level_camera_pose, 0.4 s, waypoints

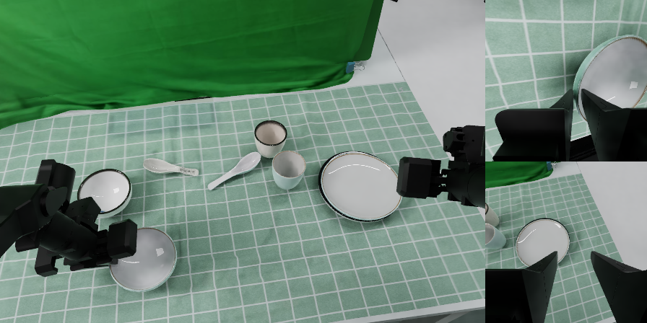R 342 556 351, 7 78 62, 99 0 -11, 42. L -252 704 256, 30 95 3, 95 -30 11, 8. Camera 758, 0 82 57, 100 0 0
R586639338507578562599500489042 L437676314530595503595470511008

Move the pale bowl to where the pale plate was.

L454672324531595499595469496000
